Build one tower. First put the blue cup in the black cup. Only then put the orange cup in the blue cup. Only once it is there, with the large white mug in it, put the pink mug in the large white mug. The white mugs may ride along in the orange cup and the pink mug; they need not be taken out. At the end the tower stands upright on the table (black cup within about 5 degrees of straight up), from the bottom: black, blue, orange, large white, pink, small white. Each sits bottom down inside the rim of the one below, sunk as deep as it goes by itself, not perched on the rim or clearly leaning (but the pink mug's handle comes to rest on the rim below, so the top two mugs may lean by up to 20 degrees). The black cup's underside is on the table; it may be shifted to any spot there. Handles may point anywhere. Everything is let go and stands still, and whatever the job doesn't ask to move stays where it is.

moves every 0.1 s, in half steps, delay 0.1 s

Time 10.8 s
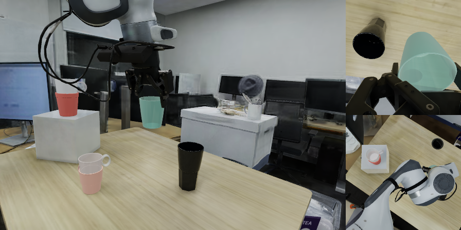C512 R486527392516595526415500553075e374432321

R593514478491536505490
R595520477491536505490
R590522481491534507490
R585522484493532506490
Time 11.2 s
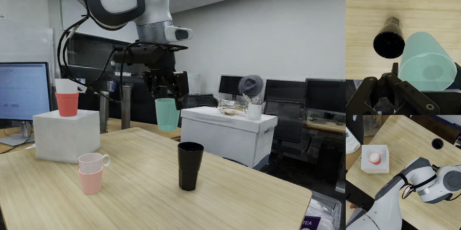C512 R498527389520596522426500567075e379434326

R571520488493528506490
R560520491495524505490
R550520492495520505490
R543520492495516505490
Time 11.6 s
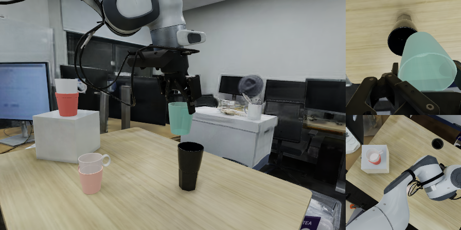C512 R506529388522596518435500576075e385437331

R537520492495514505490
R533518493497514505490
R531518493497512505490
R529516494497512505490
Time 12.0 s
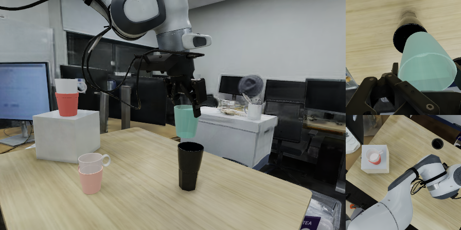C512 R510531387523596517439501579075e387439334

R531516493497512505490
R526514495497510505490
R521512494497508505490
R515510496497506505490
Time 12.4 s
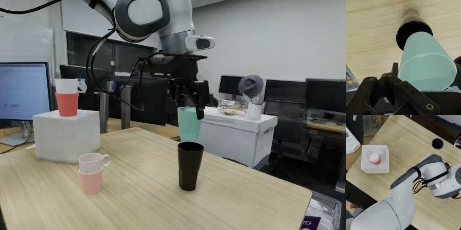C512 R513532387523596516442500581075e389440335

R513508496497504505490
R510508497497504505490
R508506498
R504504499
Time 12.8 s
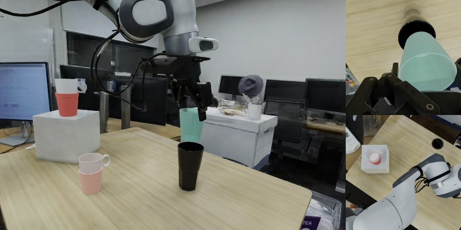C512 R514533386522596515443500582075e390441336

hold
hold
R498498499
R496498499
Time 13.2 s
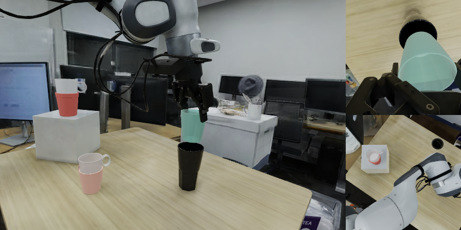C512 R515534386521597514444500583075e391442337

R496498499
R496498499
R496498499
R496498499
R496498499
R496498499
R496498499
R496498499
R496498499
R496498499
hold
hold
R498502499
R498504499
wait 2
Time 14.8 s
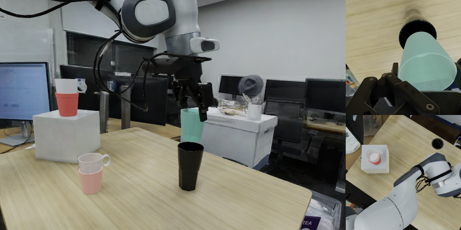C512 R515534386521597514444500583075e391442337

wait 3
R500516500
R499534496
R501554498
R504564501
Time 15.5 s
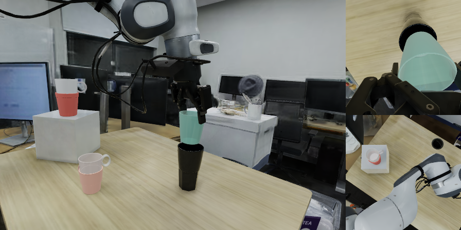C512 R513536385520597514444500583075e391442337

R509554504
R514552506
R516546506501496496490
R518542505501496496490
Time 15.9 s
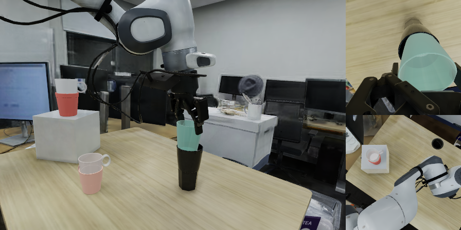C512 R512544385520597514445499584075e392443338

R518538503501494496490
R518532503501494496490
R518528503
R516528504
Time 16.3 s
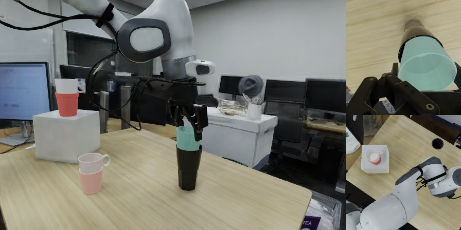C512 R512547385520597514445499583075e393444339

R516528504
R516530504
R517526501
R517520501
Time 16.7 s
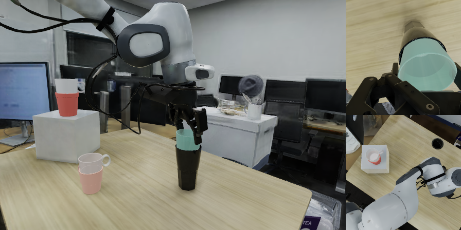C512 R512550385520597514445499583075e394444340

R517514501
R516512504
R516510504
R513510502
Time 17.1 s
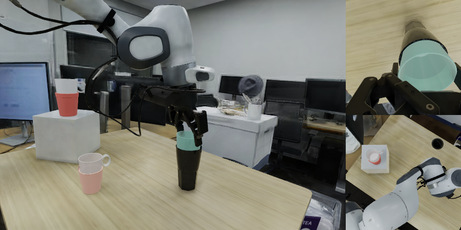C512 R513551385521597515444499583075e394445340

R511508503
R509502504
R507498504
R505496503
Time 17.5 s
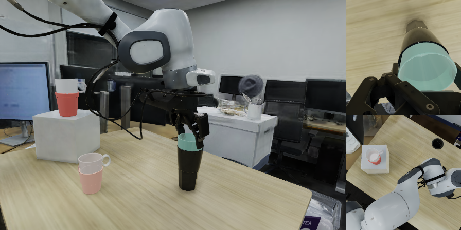C512 R514552385521597515443500582075e395446340

R505496503
hold
hold
hold
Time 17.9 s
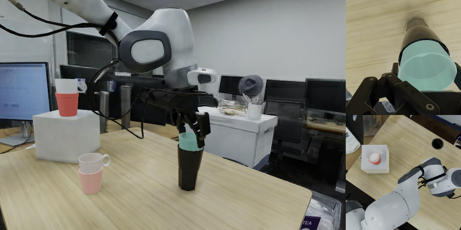C512 R515552386522596515443500582075e395446340

hold
hold
hold
R498500499499502502514
R498500499499502502512
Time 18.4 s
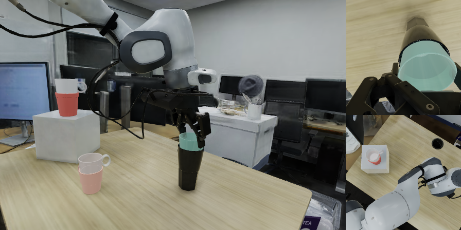C512 R515552386522596515443500582075e396446341

R498500499499502502512
R498500499500502500507
hold
hold
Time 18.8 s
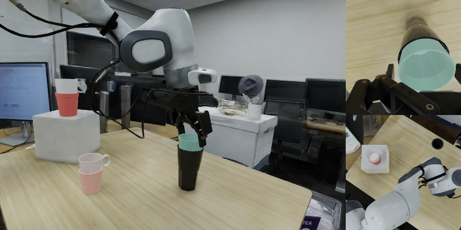C512 R515552386521597515443500582087e396446341

hold
hold
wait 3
R485476498503500495500
R471452500506498490500
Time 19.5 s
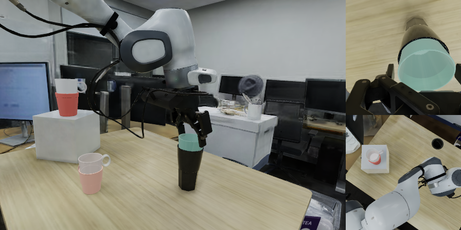C512 R515552386521597515444500583087e395445340

R433426505508498485500
R396406509512496482500
R376410510510496485500
R369422508511496488500
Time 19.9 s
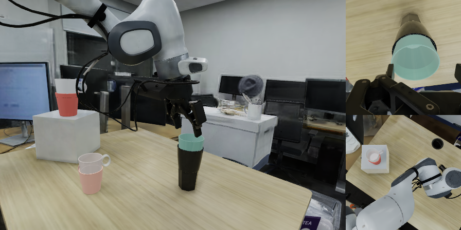C512 R510543388528594518444501583087e389441336

R374436503510496491500
R405458496506498492500
R412462496506498492500
R413464500506498492500
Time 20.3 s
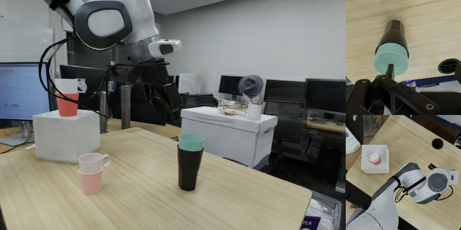C512 R495534390531592522443500582087e377433325

R404460507506498490500
R419466507506496492500
R415462508506496492500
R410462507506496492500
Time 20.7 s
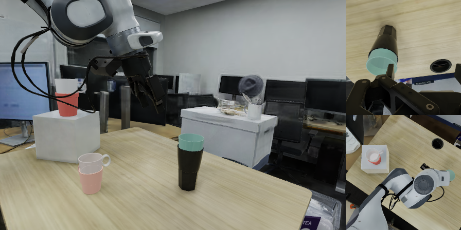C512 R484530391534591523443500582087e369431316

R403458509506498492500
R421466506506498492500
R420466502506498492500
R418466498506498490500
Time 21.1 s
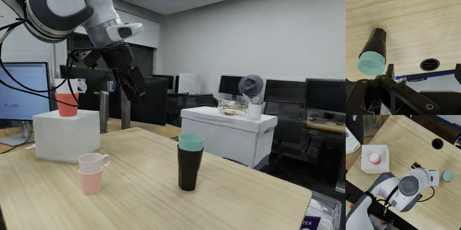C512 R473525394536590526442500582087e362430308

R409464501506498490500
R425470501504498493500
R423468499504498493500
R420468498504498491500
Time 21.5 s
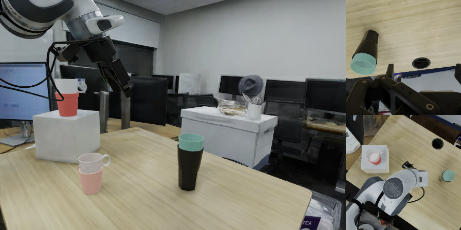C512 R462521396538588528442499581087e355430301

R410466499502500491500
R426474494502500491500
R423474493502500491500
R421472491502500491500
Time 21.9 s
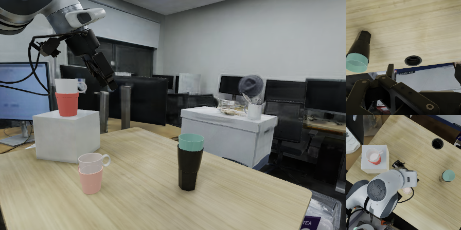C512 R451516399540586531442498581087e347431296

R412470496502500491500
R429476493500500492500
R427476492500500492500
R424476495501500489500
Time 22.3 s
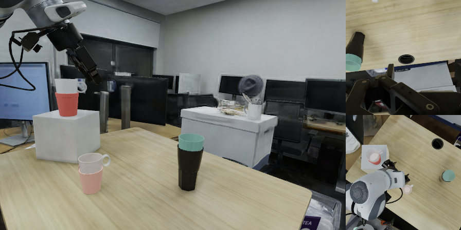C512 R439513401542584533441498581087e340434290

R415474499503500489500
R430480497501500489500
R426482496503500489500
R421482500503498489500
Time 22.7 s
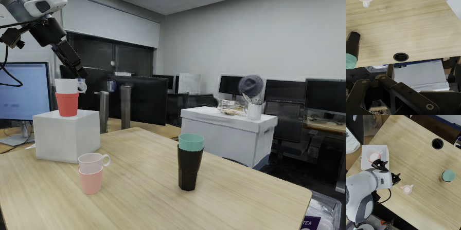C512 R429509403545582535441499581087e333437285

R410482507505498488500
R428486502504498491500
R428490504505500488500
R425494507506500486500
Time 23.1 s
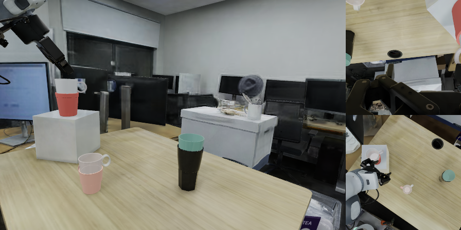C512 R417507406549579537440499580087e328441280

R413496515508498483500
R432496511506498486500
R436508516512496482500
R442516523515496481500
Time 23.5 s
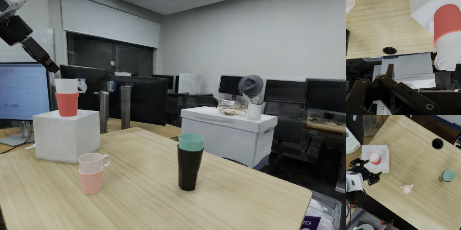C512 R405506409553574540440500580087e322445277

R442524529517496479500
R453524524515496479500
R469520521513498480500
R483516519510498483500
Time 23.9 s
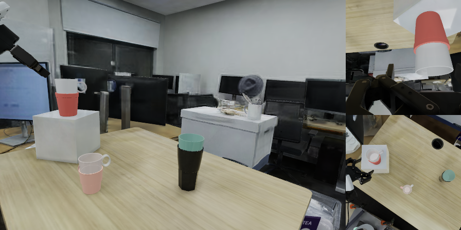C512 R396511414557568546438499578087e318448277

R490512517508498483500e465512523
R494510516508498485500
R494508516507498488500
R494508514506498490500
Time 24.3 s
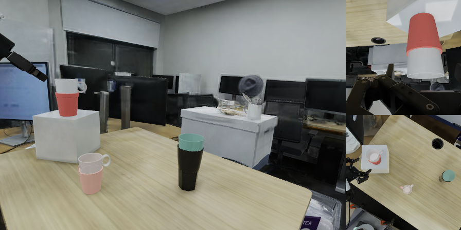C512 R393513416561563549438500578087e313449279

R496506514506498490500
R496506514506496490500
R496506514506496492500
R498504509504498493500
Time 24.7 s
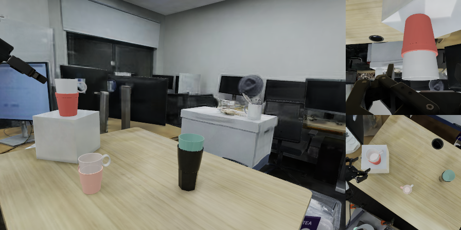C512 R392515418562560550437500578087e310450282

R500500506502498493500
R501496504503498495500
R503494503503498495500
R503494503503498495500
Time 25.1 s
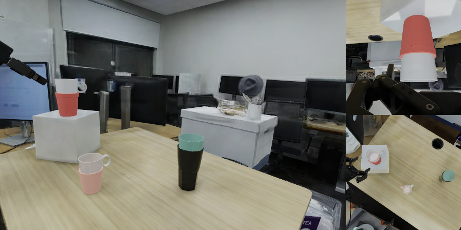C512 R391516419563559551437500578087e309451283

R503494503503498495500
R502496501
hold
hold
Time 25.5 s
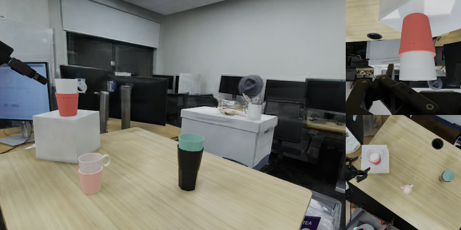C512 R392515419563558552437500577087e308451284

hold
hold
hold
hold
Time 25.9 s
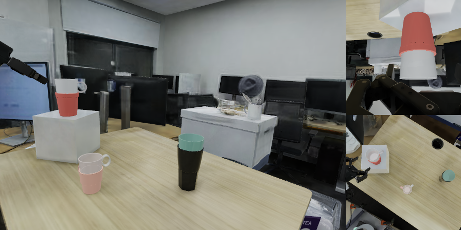C512 R392515419564557552437500577087e308451284

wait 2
R513512511
R528522519
R544536529
R550546536
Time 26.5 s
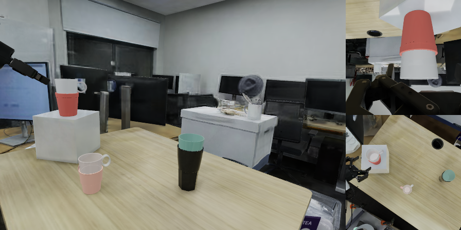C512 R395516420565555553437500577087e306451289

R539540535
R531534537
R522524540
R518520541
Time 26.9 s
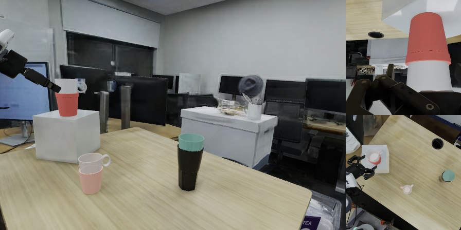C512 R401522422565556552437501578087e304450300

R517516537
R511510532
R511508530
R508506529
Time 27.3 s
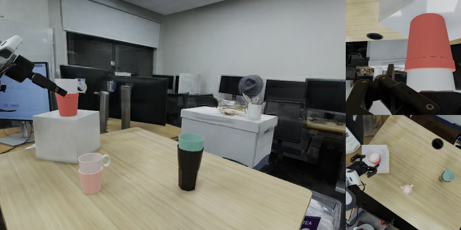C512 R403525425565556552437501578087e304449309

R508506529
R510506528
R510506526
R507502523
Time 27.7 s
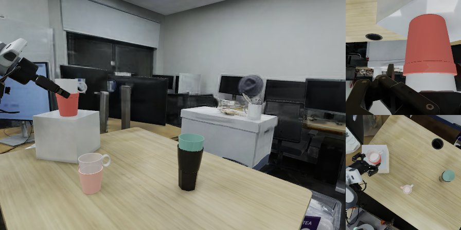C512 R405527427564557552437501578087e304449313

R502498520
R499496519
R497494520
R497494518
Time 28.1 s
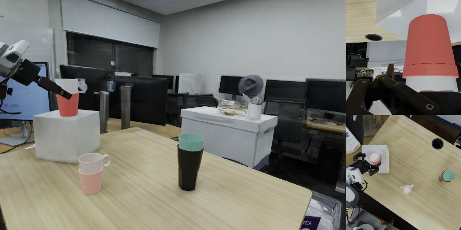C512 R406528427564557551437501578087e304449315

R499494517
R500496515
R501498510
R500500506
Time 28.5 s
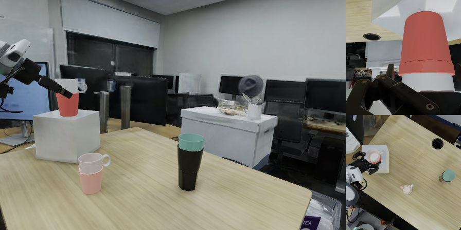C512 R406527429564557552437500577087e305448316

hold
hold
hold
R501500496
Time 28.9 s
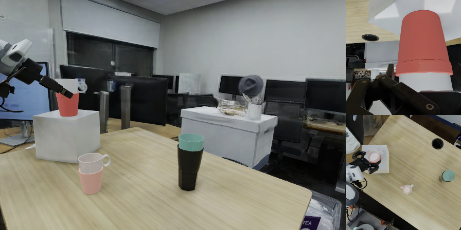C512 R405527430563557552437499577087e306447316

R501500496
R501498496
R503498495
R503498495
R501498496
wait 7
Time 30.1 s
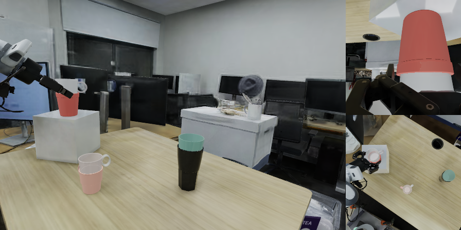C512 R405527430564557552437500577087e306448316

hold
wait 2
R501502498500500500460
R501500498500500500460
R500500500500500500460
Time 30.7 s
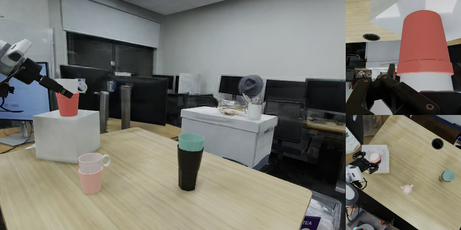C512 R405527429564557552437500577080e305448316

R500500500500500500460
R500500500500500500460
R500500500500500500460
hold
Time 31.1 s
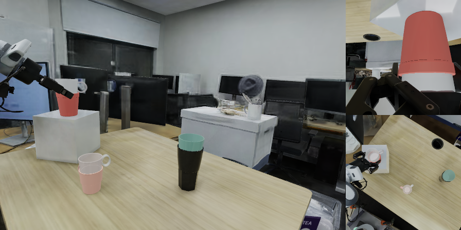C512 R406527429564557552437500578076e305448316

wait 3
R521482492500502500490
R539464485500506500490
R564458476498508501490
R575464470498510501490
R581474471496510501490
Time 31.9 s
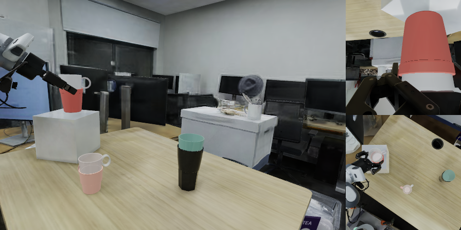C512 R412522426566556550440499580076e307447314

R563486480496506501490
R569490480496506501490
R577490480496508501490
R589486477498510501490
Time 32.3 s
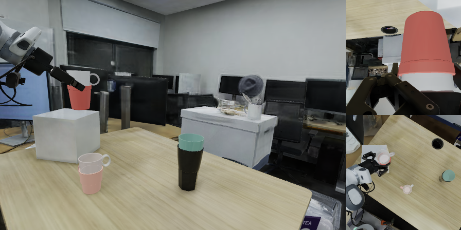C512 R423519420569556545446500584076e310445316

R573488487499506502490
R576486489499506502490
R580486490499506502490
R589484485501506502490
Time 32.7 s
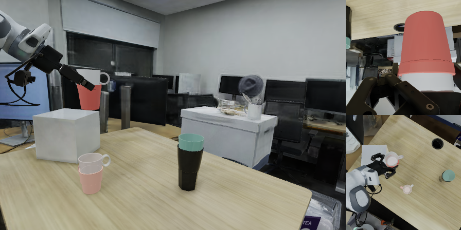C512 R433517415572557540451500587076e312443319

R574488491500504500490
R578488490501504502490
R582488489501506502490
R592486486500508500490
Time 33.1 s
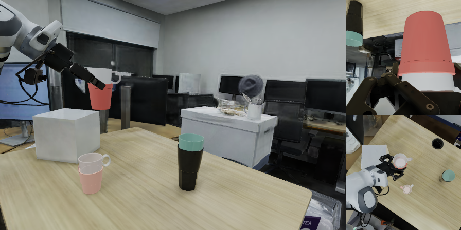C512 R445516410574557535457500591076e317441324

R577488493
R579490494500504500490
R581492493501506502490
R590492489501508502490
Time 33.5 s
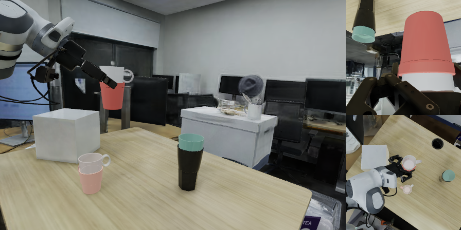C512 R455514405576557530463501593076e321440329

R576494495
R580496496500506500490
R584496495502508499490
R595496490502510499490
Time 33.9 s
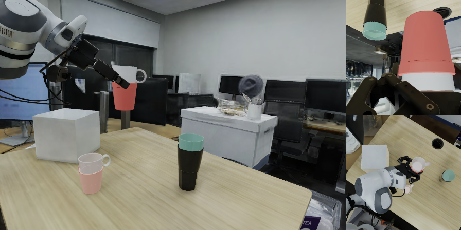C512 R466514401578558525469501595076e327439334

R577494495502506499490
R582496495504508501490
R584498495504510501490
R595500492504514501490
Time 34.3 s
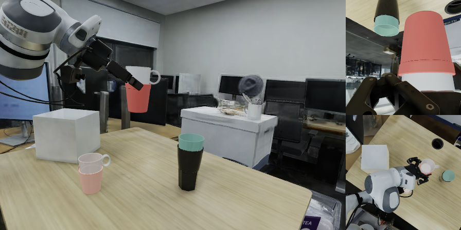C512 R478514396580558518476503597076e335439341

R580498496506512500490
R582502495506514500490
R586506494506518500490
R595510490506520500490
